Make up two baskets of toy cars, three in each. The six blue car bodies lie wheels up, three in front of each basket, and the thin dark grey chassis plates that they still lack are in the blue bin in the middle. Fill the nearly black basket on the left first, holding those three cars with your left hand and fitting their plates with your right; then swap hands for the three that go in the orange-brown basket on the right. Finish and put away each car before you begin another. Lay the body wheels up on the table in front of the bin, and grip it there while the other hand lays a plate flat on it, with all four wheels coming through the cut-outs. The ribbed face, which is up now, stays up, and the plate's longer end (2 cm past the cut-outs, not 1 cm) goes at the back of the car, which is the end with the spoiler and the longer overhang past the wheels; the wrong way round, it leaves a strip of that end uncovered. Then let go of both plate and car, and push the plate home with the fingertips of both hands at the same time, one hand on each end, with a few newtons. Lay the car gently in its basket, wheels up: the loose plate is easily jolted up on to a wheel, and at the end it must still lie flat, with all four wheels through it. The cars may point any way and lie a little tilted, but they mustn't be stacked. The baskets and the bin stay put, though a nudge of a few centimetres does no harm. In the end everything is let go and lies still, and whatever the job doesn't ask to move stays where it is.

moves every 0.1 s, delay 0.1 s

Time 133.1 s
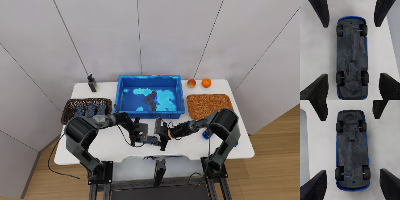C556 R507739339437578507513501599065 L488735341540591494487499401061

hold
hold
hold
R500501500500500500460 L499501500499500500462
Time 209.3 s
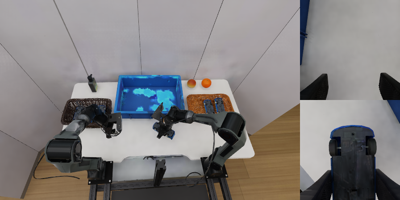C556 R521724350486598510556500583050 L453721349536593504513500401061

R550452549505533506490
R552461553505534506490
R553467555505534505490
R555476559506533504490
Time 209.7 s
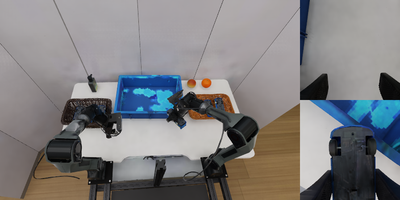C556 R539714365489598515582500557050 L453721349536593504513500401061

R555482560507533504490
R556491560506530503490
R556496559506528502490
R555497551507522502490
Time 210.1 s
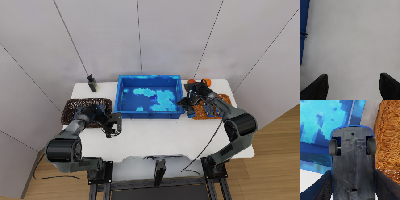C556 R558713383496598519597500523050 L453721349536593504513500401061

R554497542508516502490
R548500531508510502490
R542503524508505502490
R526512519508502502490
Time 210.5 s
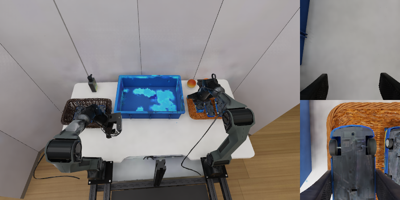C556 R577718393500598519600499505050 L453721349536593504513500401061

R515521515507500502490
R506527512507500502490
R501527513507500501490
R499523514507501501490
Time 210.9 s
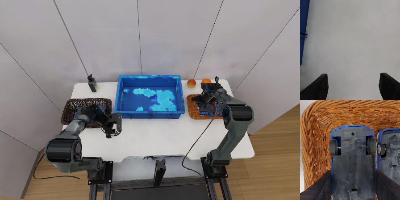C556 R583730394499598520600500504050 L453721349536593504513500401061

R499518515507501501490
R500512514507501501490
R500507514507501501490
R500502512506501501490
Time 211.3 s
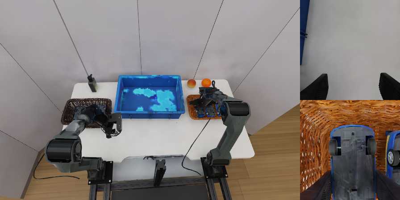C556 R582739395498598521600501505050 L453721349536593504513500401061

R500499510505501501490
R500498507504501501490
R500497506503501500490
R500497505503501500490
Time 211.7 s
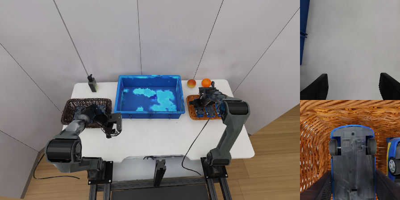C556 R582740397498597524600501505050 L453721349536593504513500401061

R500497504503502501490
R500497504503501501490
R500496504
R500496503
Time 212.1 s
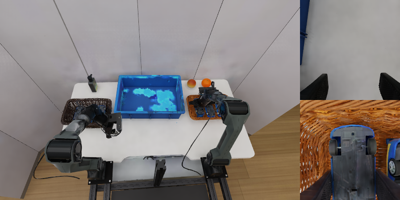C556 R582740397498597524600500505050 L453721349536593504513500401061

R500497503
R500497503
R500497502
R500497502
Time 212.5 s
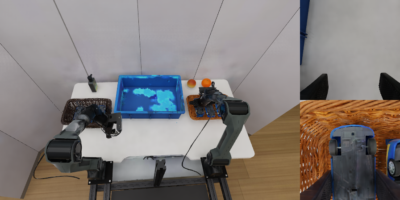C556 R582740397498597525600501504050 L453721349536593504513500401061

R500497502
R499498501
R499498501
R500498501
R499498501
R500498501
R500498501
R500498501
R500498501
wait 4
R500501501
R500503501
R500503501500500500514
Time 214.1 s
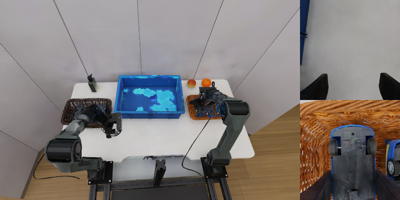C556 R582740397498597526600501504050 L453721349536593504513500401061

R500503501
R500502501500500500496
R500502501500500500491
R500502501
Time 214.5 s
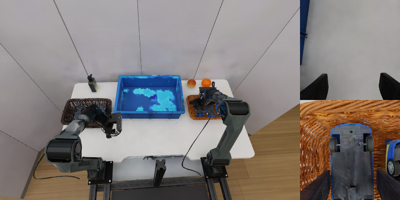C556 R582740397498597526600501504054 L453721349536593504513500401061

R500502501
R500502500
hold
R500501500500500500508
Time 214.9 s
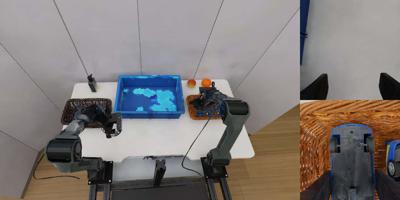C556 R582740398498597526600501504052 L453721349536593504513500401061

R500501500499500500508
hold
hold
hold
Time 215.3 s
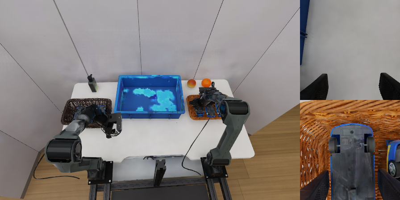C556 R582741398498597526600501504060 L453721349536593504513500401061

hold
R500492499
R500484499
R500465495501500500500
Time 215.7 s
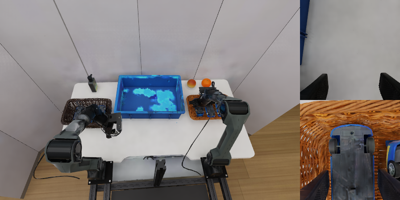C556 R582740398498597525600501504060 L453721349536593504513500401061

R500448492503500500500
R500440483505500500508
R499440475506500500508
R499449472506500500507
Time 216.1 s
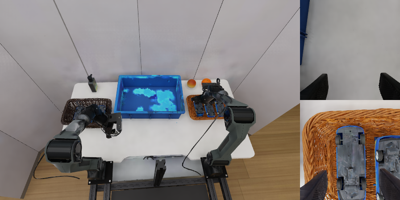C556 R583724395498596529600501503065 L453721349536593504513500401061

R499460471504500500500
R499475477
R499484483501500500500
R499493489
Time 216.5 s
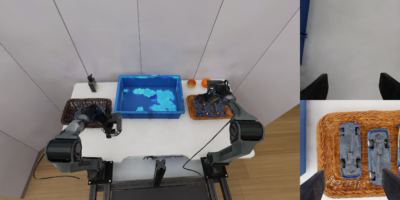C556 R583710388498594535600501503070 L453721349536593504513500401061

R498498493
R498500495
R498501495
R499501495
R499501496
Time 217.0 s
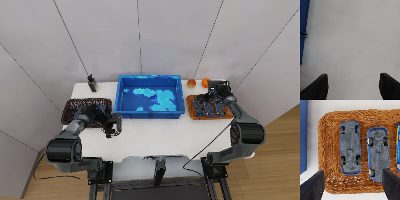C556 R583709387498594535600501503070 L453721348536593504513500401061

R499500497
hold
hold
hold
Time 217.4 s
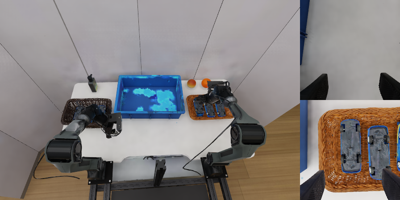C556 R583709386498594535600501503070 L453721348536593504513500401061

hold
hold
hold
hold
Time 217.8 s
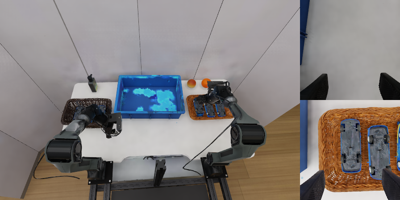C556 R583709386498594535600501503070 L453721348536593504513500401061

hold
hold
hold
hold
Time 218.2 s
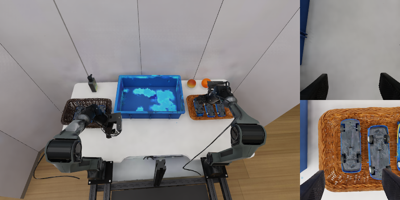C556 R583709386498594535600501503070 L453721348536593504513500401061

hold
hold
hold
hold
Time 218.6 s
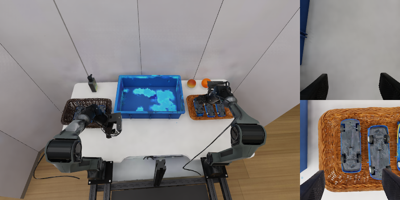C556 R583709386498594535600501503070 L453721348536593504513500401061

done
